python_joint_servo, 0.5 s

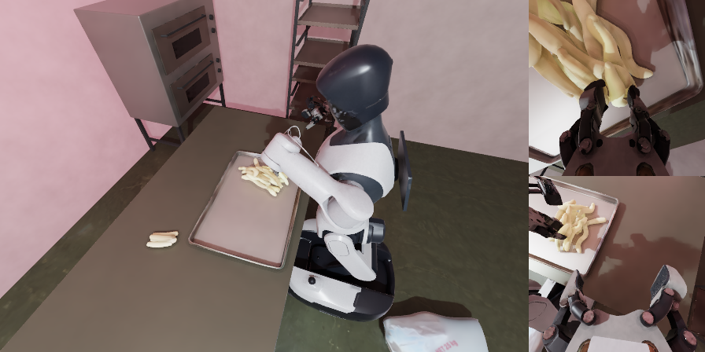R joints -124 -61 167 -131 2 -38 80, 256 -444 236, 76 30 -58, 39 -92 2, 120. L joints 151 107 -147 -88 -67 40 -20, 326 -153 77, 24 -17 -96, -57 -82 0, 36. Camera 137 692 1016, 20 -63 -75, -95 -31 0
right.servo_j([-2.172, -1.059, 2.922, -2.284, 0.042, -0.657, 1.389])
right.gripper.move(0.120)
left.servo_j([2.628, 1.872, -2.568, -1.537, -1.173, 0.705, -0.344])
left.gripper.move(0.036)

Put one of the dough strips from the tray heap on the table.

left.servo_j([2.629, 1.874, -2.566, -1.533, -1.172, 0.702, -0.345])
left.gripper.move(0.030)
